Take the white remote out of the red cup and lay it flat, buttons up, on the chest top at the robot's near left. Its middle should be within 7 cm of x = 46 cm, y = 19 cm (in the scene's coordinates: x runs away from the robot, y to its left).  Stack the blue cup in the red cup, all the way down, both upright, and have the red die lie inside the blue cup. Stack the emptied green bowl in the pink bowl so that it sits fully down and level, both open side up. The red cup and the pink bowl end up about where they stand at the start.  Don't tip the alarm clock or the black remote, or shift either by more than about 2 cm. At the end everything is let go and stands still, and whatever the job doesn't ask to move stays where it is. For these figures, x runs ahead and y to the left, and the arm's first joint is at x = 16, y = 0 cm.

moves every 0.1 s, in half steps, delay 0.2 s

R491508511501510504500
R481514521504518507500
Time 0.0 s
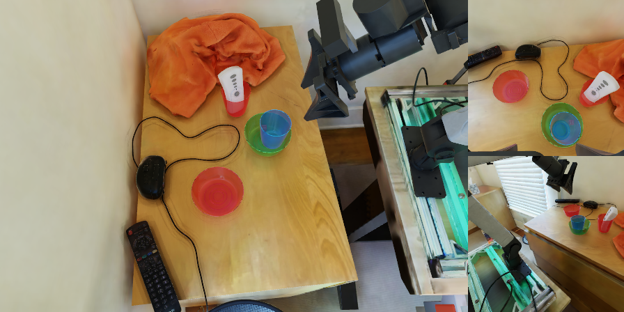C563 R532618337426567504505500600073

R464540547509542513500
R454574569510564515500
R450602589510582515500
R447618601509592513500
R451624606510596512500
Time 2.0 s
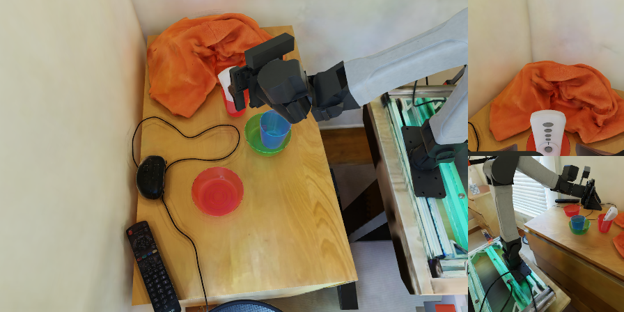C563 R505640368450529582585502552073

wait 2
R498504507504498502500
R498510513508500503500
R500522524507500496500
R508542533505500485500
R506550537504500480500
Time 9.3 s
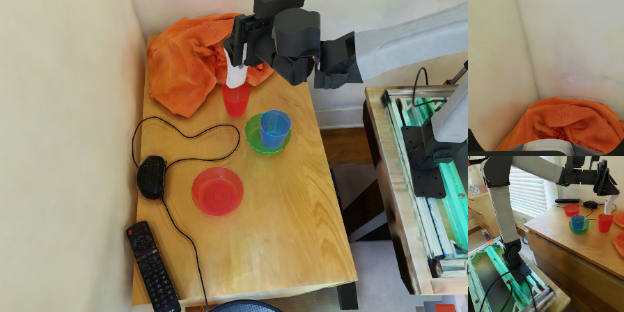C563 R501619381446513583584516553058

R510470484500492500490
R519442467500488500490
R524436427497472484490
R520448395497458469490
R511466363493444456490
R509480352491438447490
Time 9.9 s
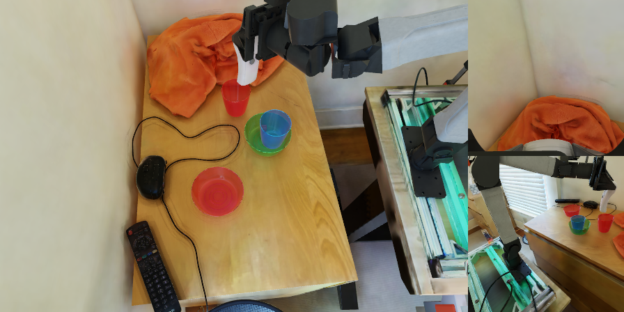C563 R506612376442519580582510557058

R504510349490436440490
R497530347489434435490
R494552344488434434490
R493578342488434431490
R501602343488434431490
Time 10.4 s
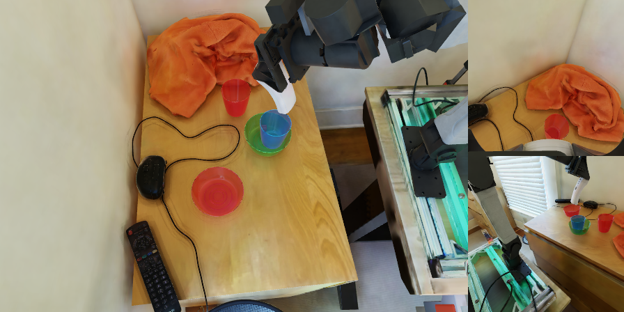C563 R513607345431554548549486586058

R510610346488436434490
R515622358489440438490
R517634367489444441490
R519650378490448443490
R525658386491450444490
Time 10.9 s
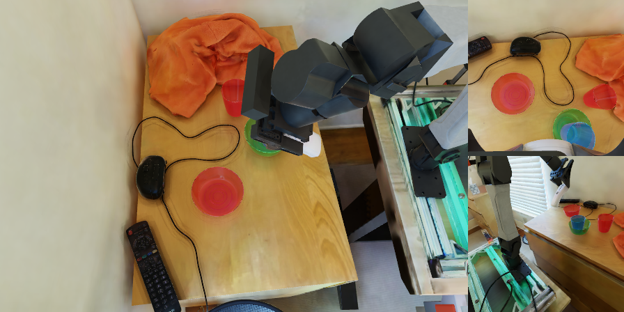C563 R516624316447582519506482598058

R529660390493450446490
R535662393494452444490
R537656402495454446490
R536644410494458450490
R530618431496466459490
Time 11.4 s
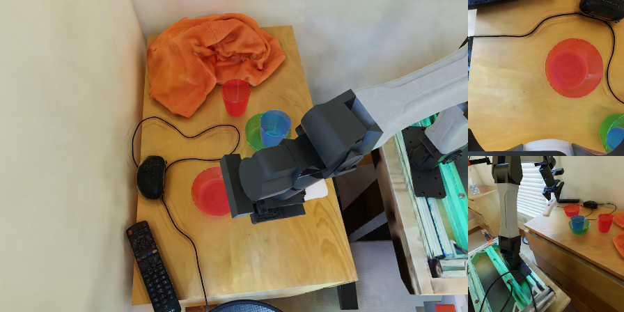C563 R519650295472596502474490596058

R525598447497472466490
R522588468499480472490
R521588482503484473490
R521580490506488476490
R520574493507490478490
